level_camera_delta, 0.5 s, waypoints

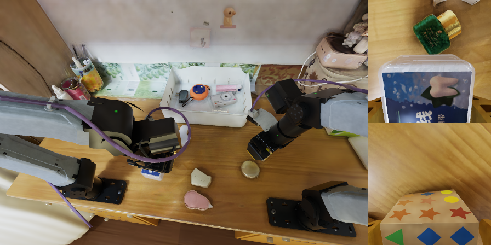R 218 508 266, -13 98 17, 84 2 54, 83. L -120 470 206, 7 98 20, 97 -2 -24, 59. Camera 543, -6 81 59, 100 8 0

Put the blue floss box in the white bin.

R500506499499498497501 L529448554500501503459
